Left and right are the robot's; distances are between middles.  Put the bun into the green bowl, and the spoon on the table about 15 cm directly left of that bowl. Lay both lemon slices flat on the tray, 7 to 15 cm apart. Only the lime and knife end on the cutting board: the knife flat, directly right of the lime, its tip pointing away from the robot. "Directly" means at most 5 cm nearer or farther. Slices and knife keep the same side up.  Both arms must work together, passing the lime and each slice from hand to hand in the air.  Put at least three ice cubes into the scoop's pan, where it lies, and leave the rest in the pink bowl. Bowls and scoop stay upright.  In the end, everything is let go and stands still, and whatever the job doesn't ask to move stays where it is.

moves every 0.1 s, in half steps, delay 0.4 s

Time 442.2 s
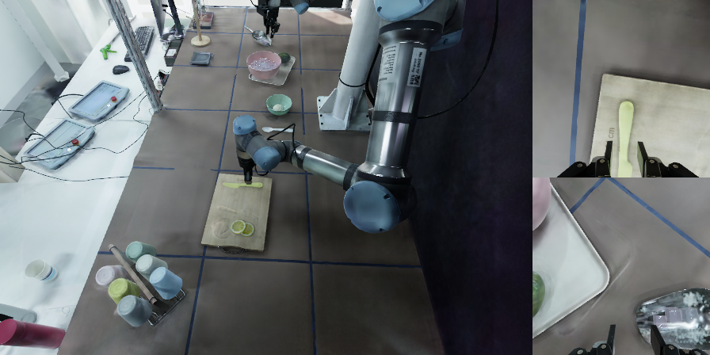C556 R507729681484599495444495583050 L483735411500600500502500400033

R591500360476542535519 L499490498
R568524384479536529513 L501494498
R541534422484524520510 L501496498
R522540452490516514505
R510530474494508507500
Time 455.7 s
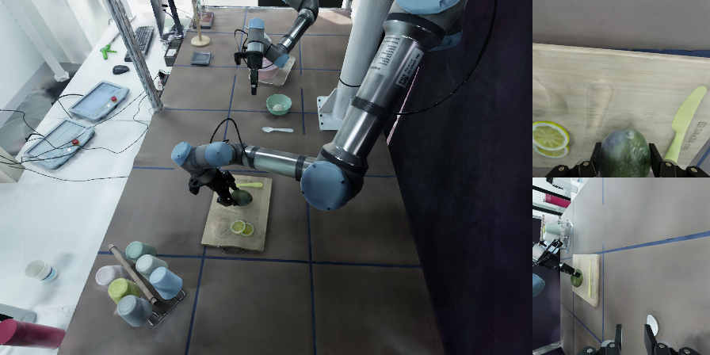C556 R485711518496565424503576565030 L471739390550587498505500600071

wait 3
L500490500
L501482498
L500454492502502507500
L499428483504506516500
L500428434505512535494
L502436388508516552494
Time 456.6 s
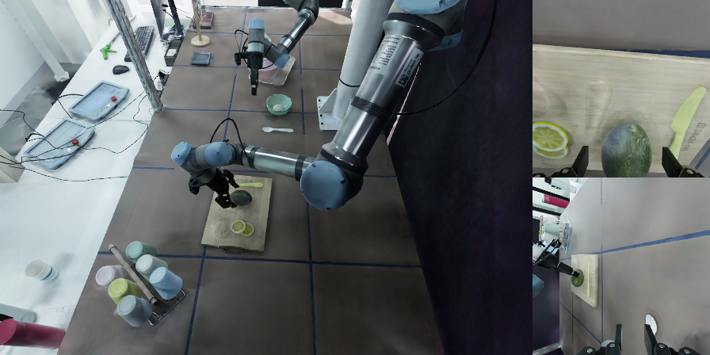C556 R485711518496565424503576565030 L471739391550587498505500600087

L505466350510522569488
L506492323511526580488
L506528346510524574490
L506556375509520565492
L504560418508514546500
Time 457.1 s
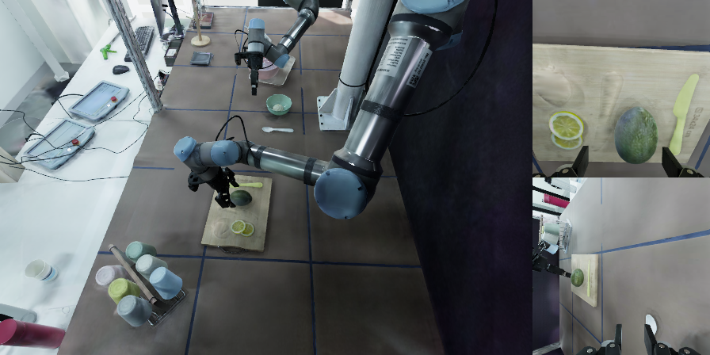C556 R485711518496565424503576565030 L471731380532595498512498599082

L505558452505508528500
L506542473504504516500
L504526487502502507500
L502514492
L502508494
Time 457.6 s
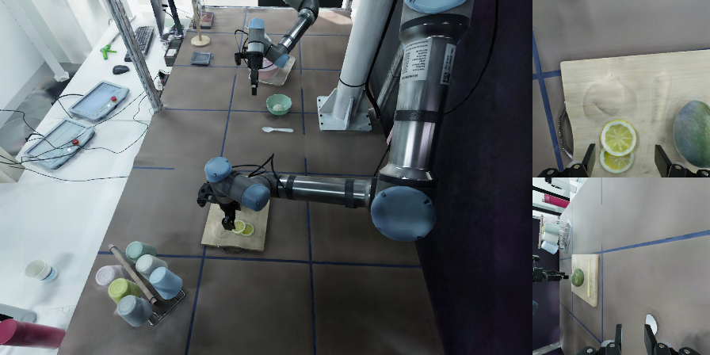C556 R485711518496565424503576565030 L471737363503600500522499598073

L502504494
L501502496
hold
hold
hold
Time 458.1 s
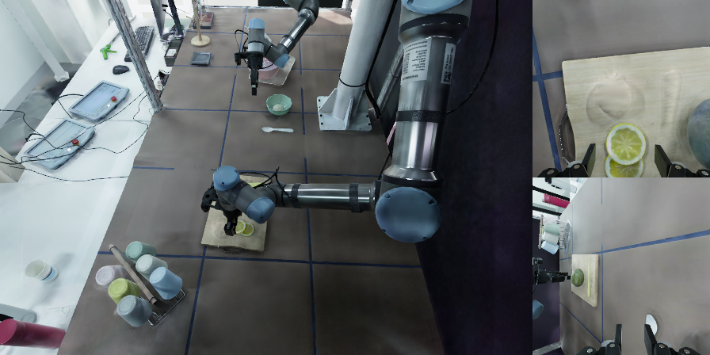C556 R485711518496565424503576565030 L471740362500600501523499597073

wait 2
L502502501
L501506502500502500500
L503514503500504500500
L503520505499506502500
L503528505499506502500
L502532507499508502500
L503532505500506500500
L500528506
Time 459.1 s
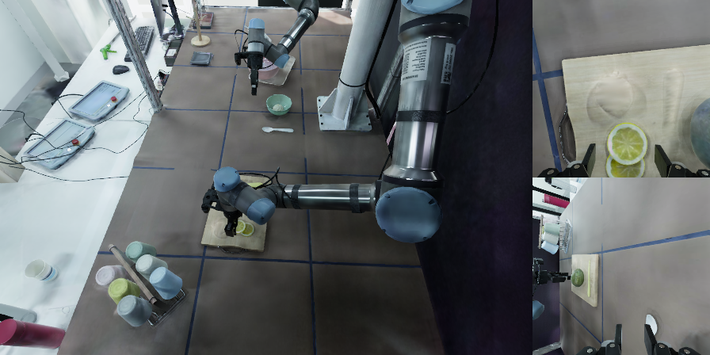C556 R485711518496565424503576565030 L472741361500600501524499597073

L500522506
L499516504
L499510504500502500488
L499506504500500500488
L497502503500500500488
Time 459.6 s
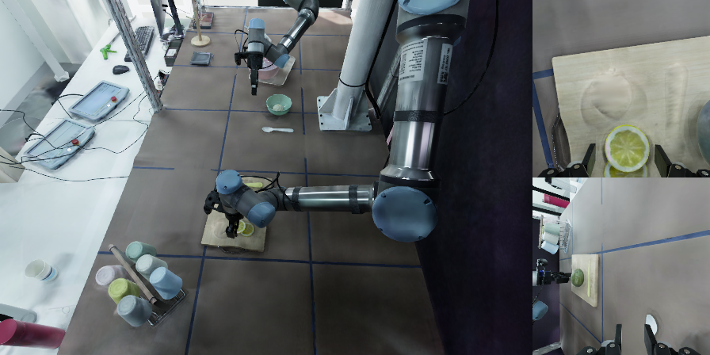C556 R485711518496565424503576565030 L473745362500600501526499596073

L497502503
L497500503
hold
hold
hold
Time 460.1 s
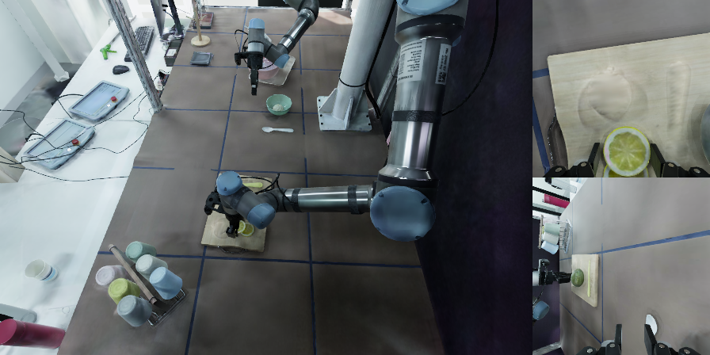C556 R485711518496565424503576565030 L473747362500600501526499596061

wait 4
L502500501500500500484
L502500501500500500484
L500500500500500500484
hold
L500500500500500500489
L500500500500500500489
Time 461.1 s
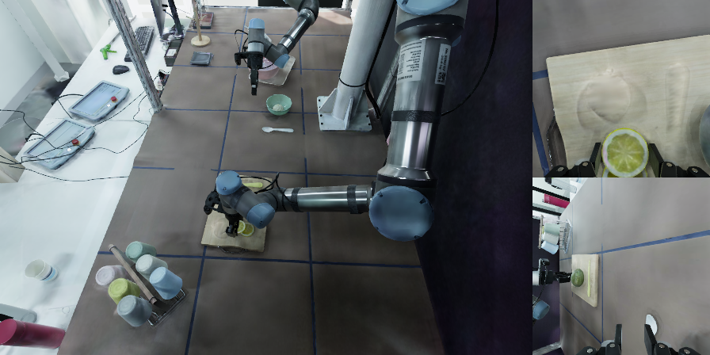C556 R485711518496565424503576565030 L472747362500600501526499596061

L500490500500500500489
L500482500
L500454500
L499428498
L500396515503506503490
L502372530505512505490
L506390583510524509490
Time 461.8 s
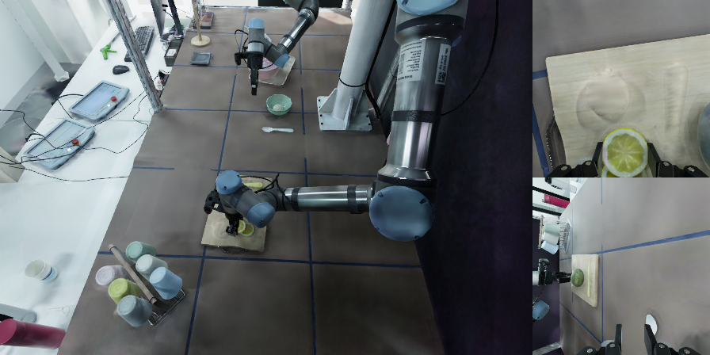C556 R485711518496565424503576565030 L472744362500600501527499596056

L509416629515532513490
L513446674521544514490
L517470704524550517490
L518482723526556518490
L518488732528560520490
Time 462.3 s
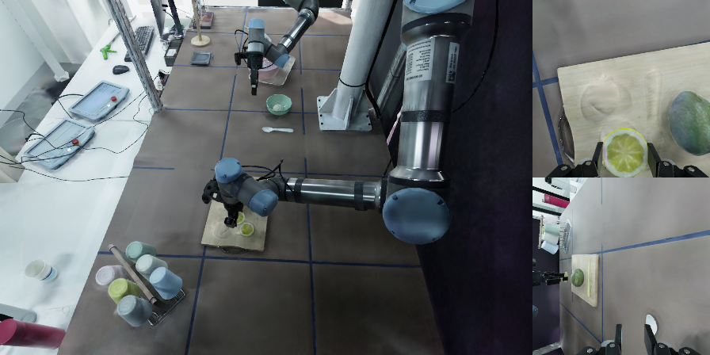C556 R485711518496565424503576565030 L473729371497600505535497594056

L518488738528560520490
L520490740529562521490
L519490742529562521490
L519490742529562521490
L521490743529562521490
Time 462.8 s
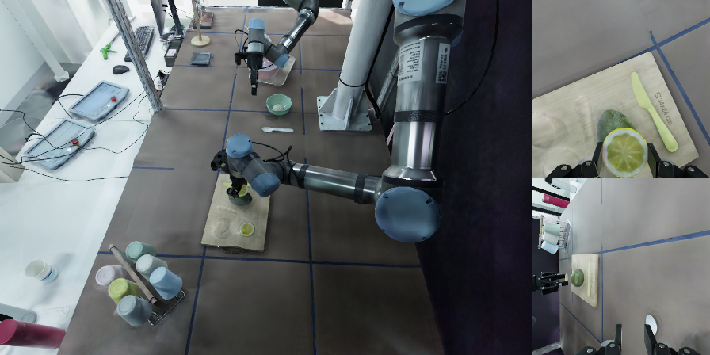C556 R485711518496565424503576565030 L475727400492598518558490581056

L521490743529560521490
L520492740529560521490
L520492738529560521490
L520492738529560521490
L522492739529562521490
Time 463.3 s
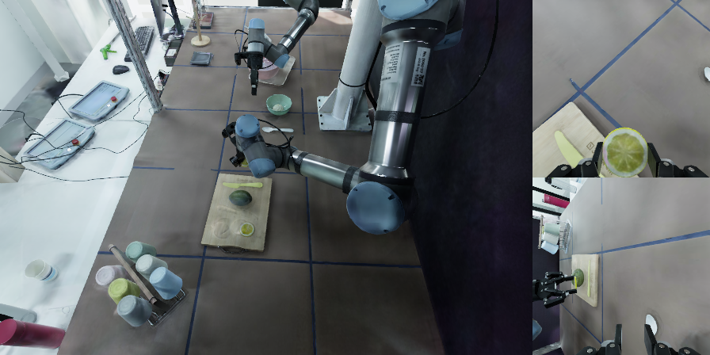C556 R485711518496565424503576565030 L478725436490593535581487557056

L522492739529560521490
L522492739529560521490
L519494719528556520490
L518494700524552519490
L515494660519540514490
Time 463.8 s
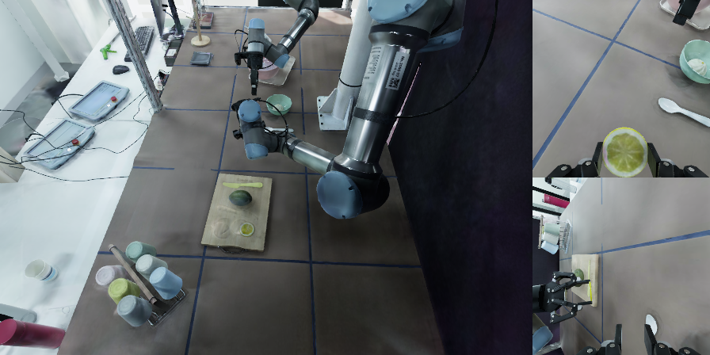C556 R485711518496565424503576565030 L481724475495585553597491523056

L511496624516532511490
L508496581510520507490
L505498549505512504490
L503498526503506503490
L501500513
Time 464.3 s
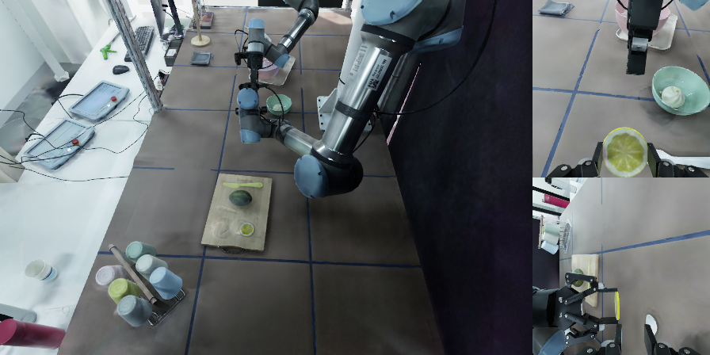C556 R485711518496565424503576565030 L484723503503578563600498498056

L500500506
L499500504
hold
hold
hold
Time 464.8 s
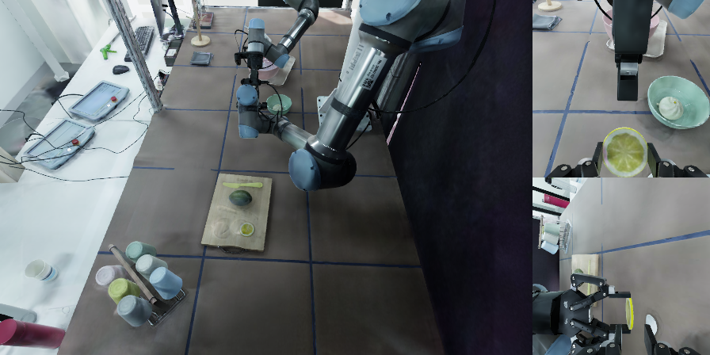C556 R485711518496565424503576565030 L485723507504577564600499495056

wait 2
R499504496
R500508492
R499516483
R499524473
R500534463
R500540454
R500540454498500499493
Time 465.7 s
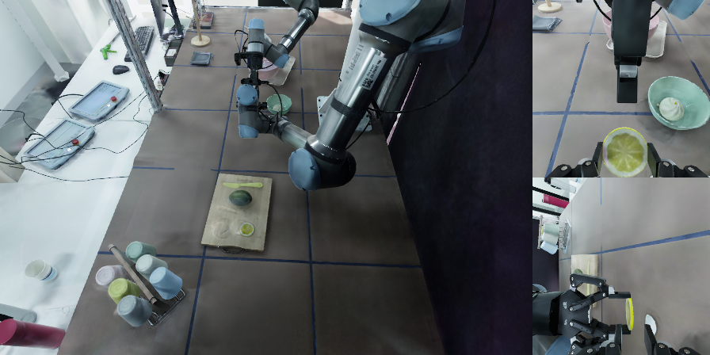C556 R485712517496565424503576565030 L484723507504577564600500495056

R502536455498500499493
R502528463500500500492
R502520471
R502512480500500500473
R502506486500500500477
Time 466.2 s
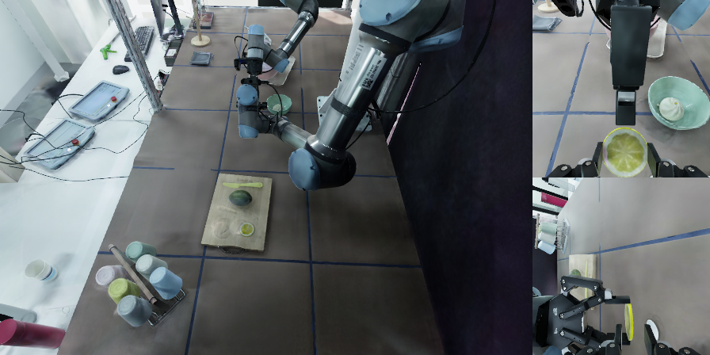C556 R484717512496565424503576565028 L484723507504577564600500495056

R503504490500498500477
R502502494500498500478
R504500495500498500486
R503502497
hold
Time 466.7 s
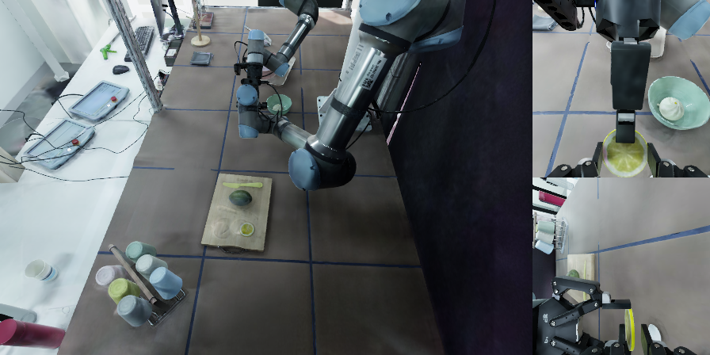C556 R484719509496565424503576565009 L484723507504577564600500495056

hold
L499498502500500500518
L499498502500500500518
L499496502500500500518
L499496502500500500518
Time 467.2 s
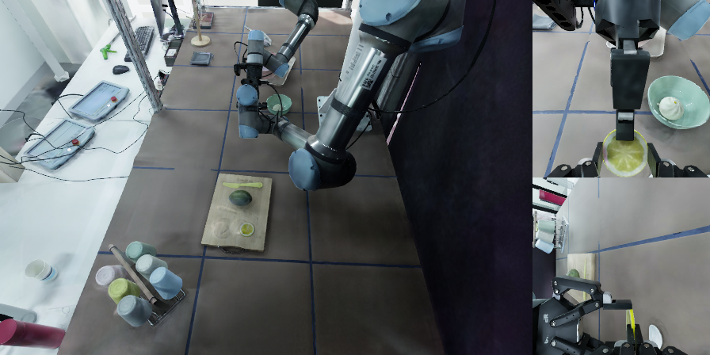C556 R484719509496565424503576565004 L484723507504577564600499495056

R502490509 L498494491500500500511
R501480519 L497490481
R504462551498506499496 L496482455498496499500
R504446580498510499497 L497478429497494497500
R510450627500518500497 L496480395493486496500
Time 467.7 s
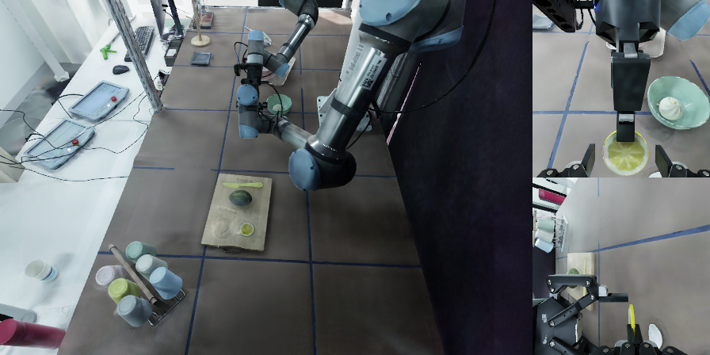C556 R485720509496565424503576565003 L484723507504577564600499495074

R516460664500526500497 L496484368490480493500
R522472695500534500497 L496492343486470490500
R527482715499540502497 L495500324483464487500
R530488725499544502497 L497506312480456484500
R531490729499546502497 L496510306478452483500
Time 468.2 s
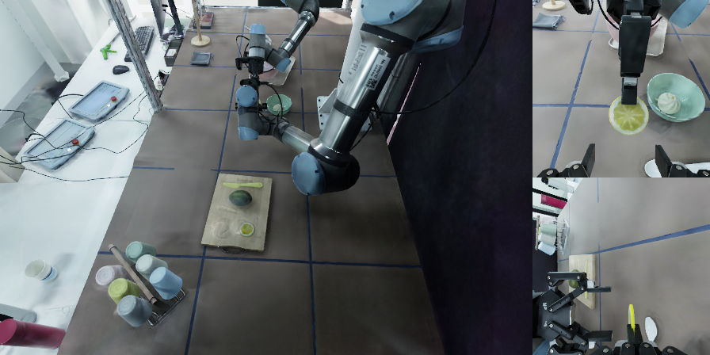C556 R487714522492565424507576564003 L484720496502578562600498499074

R533492730500548500497 L496512301476448483500
R535492730498548499497 L496512299474448482500
R535492730498548499497 L497512298474446482500
R535492730498548499497 L497512298474446482500
R535492730500548500496 L499512298474446482500
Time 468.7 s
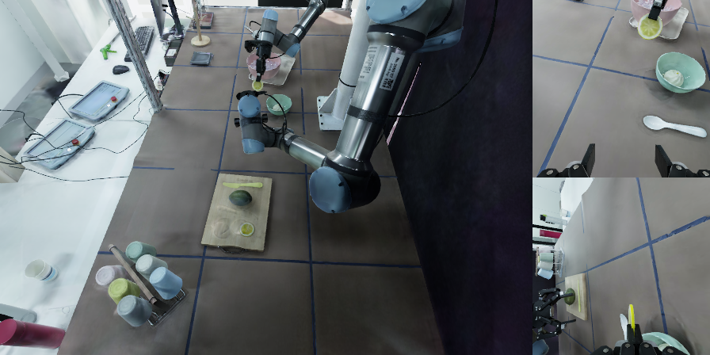C556 R491713556475565428521576561003 L483720468495584554597491522074

R534494732499548502497 L499512296474446482500
R534494732499546502497 L499512296476446483500
R536494733499546502496 L499514296476446483500
R536494733498546499496 L499514296476446481500
R536492733498548499496 L501514297474446480500
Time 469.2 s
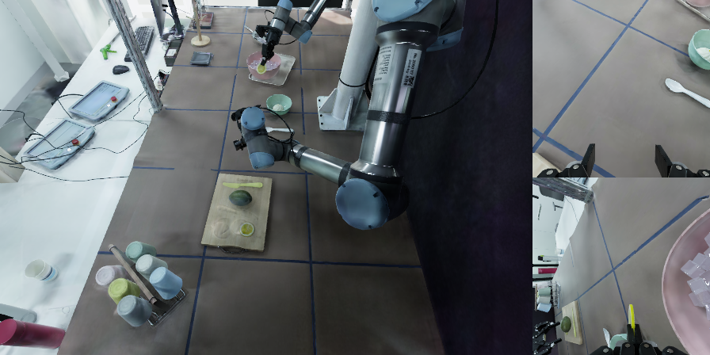C556 R496713590458565436536576554003 L482722438490591540586488549074

R535494730498546499497 L501512297474446480500
R536494728500546500497 L501512297474446480500
R531526702499540502497 L501514299474446480500
R527558676499536502497 L501516297474446482500
R519598626499526502497 L502526301476446483500
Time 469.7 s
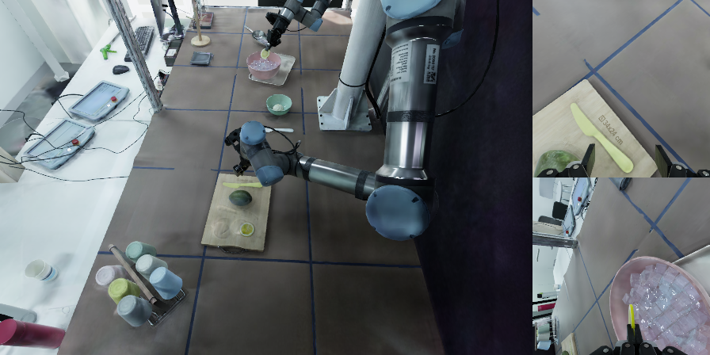C556 R501713625444565448548576544003 L481724408490596525568488573074

R512626582500518500497 L503534305476448483500
R507634548500510500497 L502550324480454484500
R504634522 L503562341481458486500
R502614509 L504574376485468487500
R501596504 L503582409488474490500
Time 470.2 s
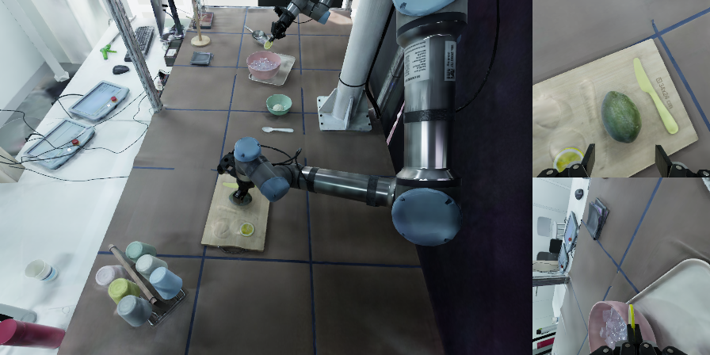C556 R505723649436565458554576536003 L481727379494599510544494589074

R500568500 L501574444491482493500
R500546500 L501562467495490496500
R498526499 L502544484497494497500
R498512499 L503528490
R498506499 L501516496
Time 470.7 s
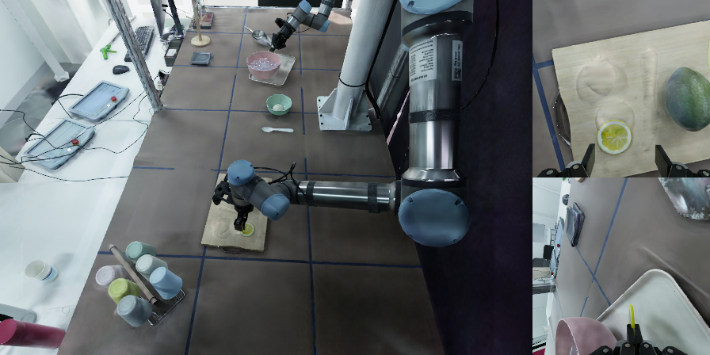C556 R506739651436565459555576535003 L481736362499600502529498596074

L503510497
L502506499
L502504499
hold
hold
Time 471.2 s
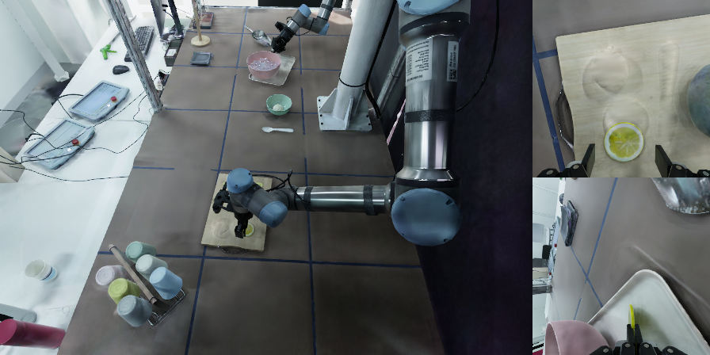C556 R505742651436565459554576535003 L481741360500600501527499596074

hold
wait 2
R500500500500500500518 L500502500
R500500500500500500518 L500506500
R503500503500500500519 L500510500
R505500504500500500519 L500514500
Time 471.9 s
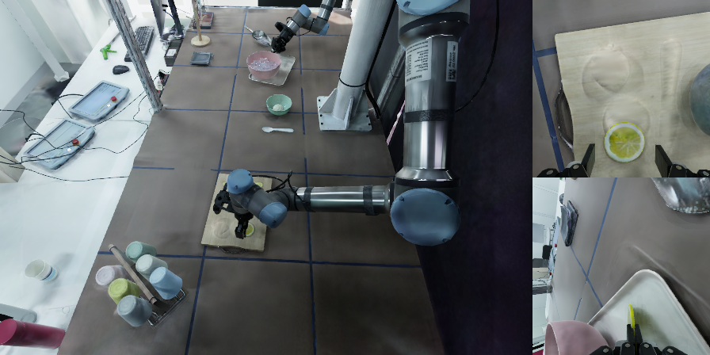C556 R505742651435564459554577534003 L481741360500600501527499596074

R512498508500500500513 L500518500
R517498513 L500520500
R529498521 L500522500
R540498528 L500522500
R540474526 L500520500
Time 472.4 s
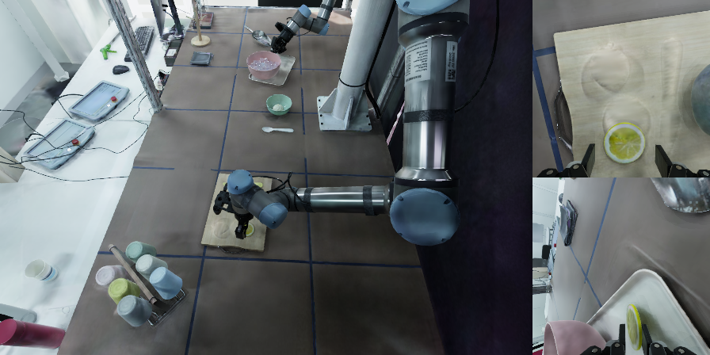C556 R506743651436565459554576535022 L481743360500600501527499596074

R539448525 L500518500
R531416521 L498514499
R524390517 L498512499
R519384514500502500507 L498508501500500500487
R516384511500502500507 L499504502500500500487
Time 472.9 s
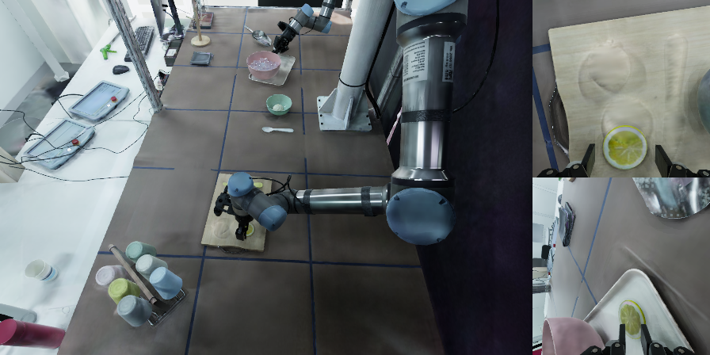C556 R511742654436565459554576535021 L481746360500600501527499596074

R510402509500502500508 L499502502500500500471
R509422507500500500508 L500502500500500500471
R505446505500500500505 L500502500500500500481
R503466503 L500502500500500500484
R501480502 L501498498500500500489
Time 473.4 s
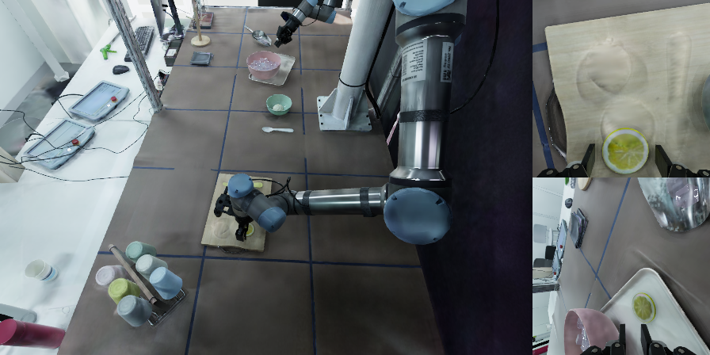C556 R514725656436565459555576535026 L481747360500600501527499596062

R499488502 L501498498500500500489
R499492502 L501498498500500500489
R498494501 L501498498
R499496502 L501498498
L501498498
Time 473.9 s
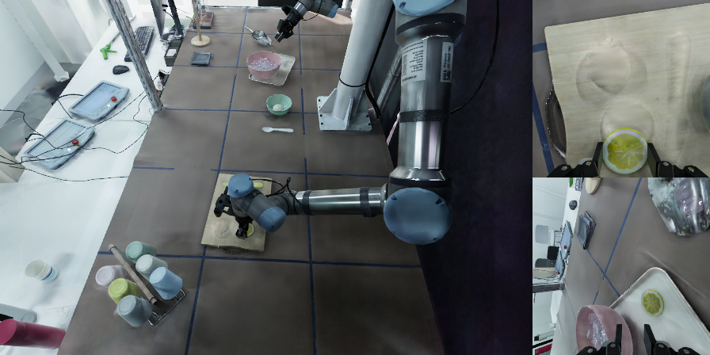C556 R515720656436565459555576535029 L481747360500600501527499596056

L501498498
L502498501
hold
hold
hold
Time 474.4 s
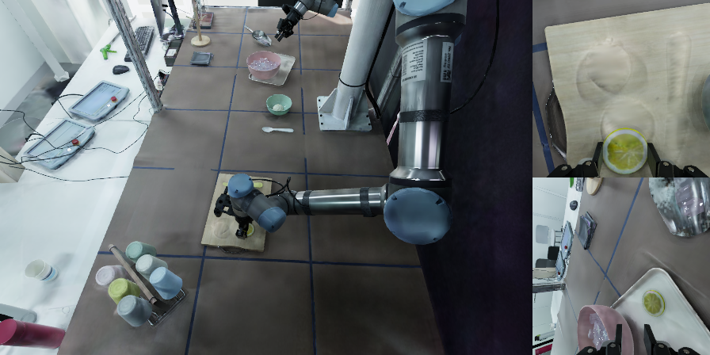C556 R515719657436565459555576535029 L481746360500600501527499596056

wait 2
R497502489 L500492500
R496500478500496500500 L500484500
R488498453500492500500 L500460500
R485496429500486500500 L498438499
R477492398500480500500 L498404508501504502490
R471490373500476500500 L500378515505508504490
R466488349498470499500 L501388563509518507490
R462486333498468499500 L501408606512526510490
R461486323498466501500 L503438652517536513490
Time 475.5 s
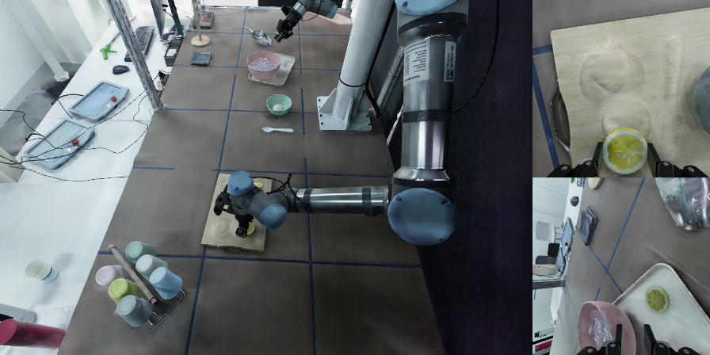C556 R514719651437565457553576537029 L481741360500600501527499596056

R458484316499464502500 L502462684520544516490
R457484313499464502500 L504478707524552517490
R457482311500462500500 L503486717526554518490
R457482311500462500500 L503488725528556520490
R457482311500462500500 L505490728528558520490
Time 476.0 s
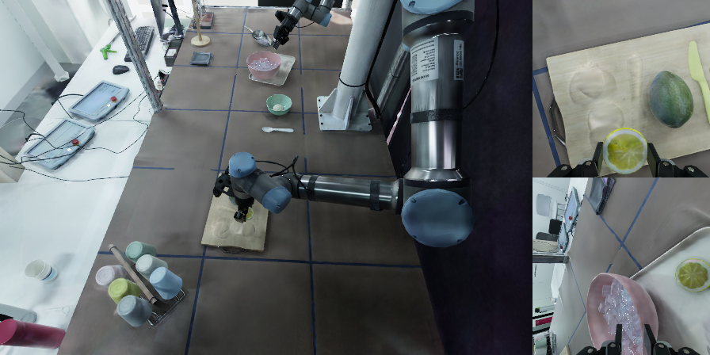C556 R508718625446565446546576545029 L482727376496600508541495591056

R457484311500462500500 L504490730528558520490
R457484311500464500500 L506492730528558520490
R457484311500464500500 L506492730528558520490
R457484311500464500500 L506492730528558520490
R457484313500462500500 L506492730528558520490
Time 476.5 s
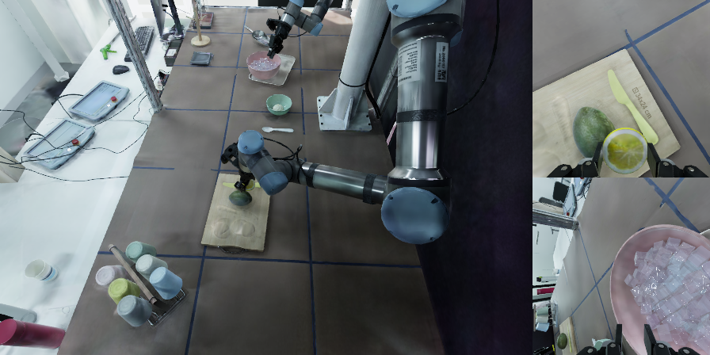C556 R502716596457564436536576553029 L482725409490597523566489574056

R457484313500462500500 L505494728526556518490
R457486313499462502500 L506494728526556518490
R457486313499462502500 L506494728526556518490
R457486313499464502500 L506492728528556520490
R457484313502464501500 L506492728528558520490
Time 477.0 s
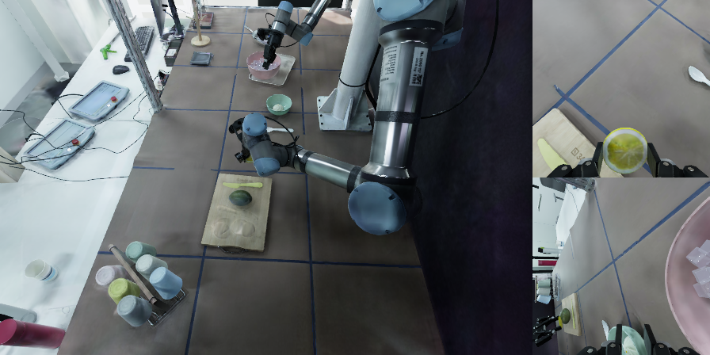C556 R497714571469564430527577559029 L483724440490592538584487552056

R457484320502464501500 L507492726528558520490
R459484327502466501500 L508492724526556520490
R465486345500470500500 L507494705524552517490
R468486362500472500500 L506494687522546517490
R474488393500478500500 L504494647517536513490
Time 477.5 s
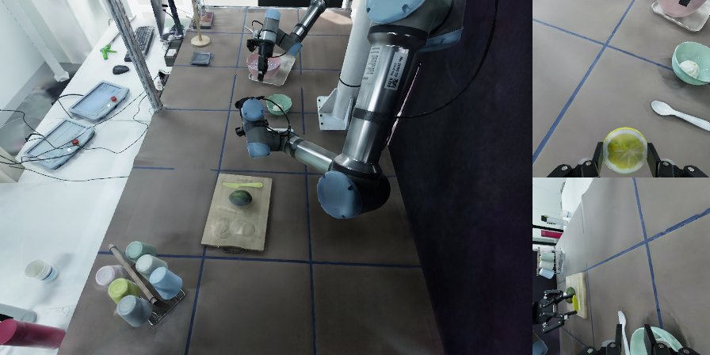C556 R491713543483564425514577563029 L483723474495585553597491524056

R478490417500484500500 L503496613514528510490
R484492446500490500500 L502498573509518507490
R488496468500494500500 L502498544505512504490
R492496483 L502500523504506501490
R496498493 L503500513
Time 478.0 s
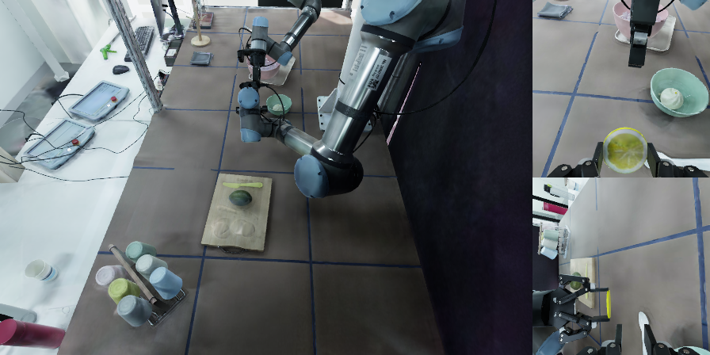C556 R486711522494564424505577564029 L484722502502578563600498499056

R497496497 L502500507
R496496499 L501500504
R496498499
R498498501
hold
